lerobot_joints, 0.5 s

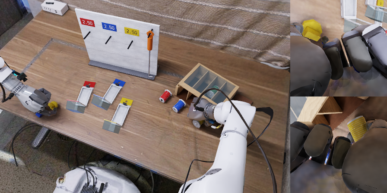R joints -10 -53 -45 -59 -124 48 -44, 593 -406 18, 24 -28 -93, -48 -87 14, 29, tips -14 -148 235, -11 -183 235, 4 -138 136, 28 -137 128, 37 -151 114. L joints -45 67 143 -99 121 -7 44, 438 239 35, 64 -12 -76, -35 -93 -14, 43, tips -58 142 222, -55 192 223, -24 140 125, -1 144 121, 16 150 113. Camera 84 -330 901, 52 18 -84, 33 -94 0
{"right_j1.pos": -10.4, "right_j2.pos": -53.0, "right_j3.pos": -45.0, "right_j4.pos": -59.0, "right_j5.pos": -124.3, "right_j6.pos": 48.1, "right_j7.pos": -44.1, "right_grip.pos": 31, "right_thumb_x.pos": -13.6, "right_thumb_y.pos": -148.0, "right_thumb_z.pos": 234.7, "right_index_x.pos": -11.5, "right_index_y.pos": -183.0, "right_index_z.pos": 235.2, "right_middle_x.pos": 3.6, "right_middle_y.pos": -138.4, "right_middle_z.pos": 135.9, "right_ring_x.pos": 28.3, "right_ring_y.pos": -136.7, "right_ring_z.pos": 127.7, "right_little_x.pos": 36.5, "right_little_y.pos": -150.9, "right_little_z.pos": 113.9, "left_j1.pos": -44.9, "left_j2.pos": 66.9, "left_j3.pos": 142.7, "left_j4.pos": -99.2, "left_j5.pos": 120.5, "left_j6.pos": -7.0, "left_j7.pos": 44.2, "left_grip.pos": 45, "left_thumb_x.pos": -57.9, "left_thumb_y.pos": 142.3, "left_thumb_z.pos": 222.5, "left_index_x.pos": -55.2, "left_index_y.pos": 192.3, "left_index_z.pos": 223.2, "left_middle_x.pos": -24.3, "left_middle_y.pos": 140.5, "left_middle_z.pos": 124.6, "left_ring_x.pos": -0.7, "left_ring_y.pos": 144.1, "left_ring_z.pos": 121.2, "left_little_x.pos": 16.1, "left_little_y.pos": 150.3, "left_little_z.pos": 113.3}

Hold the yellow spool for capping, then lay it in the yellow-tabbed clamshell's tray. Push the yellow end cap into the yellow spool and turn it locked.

{"right_j1.pos": -10.4, "right_j2.pos": -53.0, "right_j3.pos": -45.0, "right_j4.pos": -59.0, "right_j5.pos": -124.3, "right_j6.pos": 48.1, "right_j7.pos": -44.1, "right_grip.pos": 0, "right_thumb_x.pos": -13.6, "right_thumb_y.pos": -147.9, "right_thumb_z.pos": 234.7, "right_index_x.pos": -11.4, "right_index_y.pos": -182.9, "right_index_z.pos": 235.1, "right_middle_x.pos": 3.6, "right_middle_y.pos": -138.4, "right_middle_z.pos": 135.9, "right_ring_x.pos": 28.3, "right_ring_y.pos": -136.7, "right_ring_z.pos": 127.7, "right_little_x.pos": 36.5, "right_little_y.pos": -150.9, "right_little_z.pos": 113.9, "left_j1.pos": -43.7, "left_j2.pos": 66.4, "left_j3.pos": 142.4, "left_j4.pos": -98.5, "left_j5.pos": 120.5, "left_j6.pos": -6.0, "left_j7.pos": 43.9, "left_grip.pos": 0, "left_thumb_x.pos": -53.2, "left_thumb_y.pos": 151.3, "left_thumb_z.pos": 220.0, "left_index_x.pos": -51.6, "left_index_y.pos": 183.2, "left_index_z.pos": 221.2, "left_middle_x.pos": -24.3, "left_middle_y.pos": 140.5, "left_middle_z.pos": 124.6, "left_ring_x.pos": -0.7, "left_ring_y.pos": 144.1, "left_ring_z.pos": 121.2, "left_little_x.pos": 16.1, "left_little_y.pos": 150.4, "left_little_z.pos": 113.2}
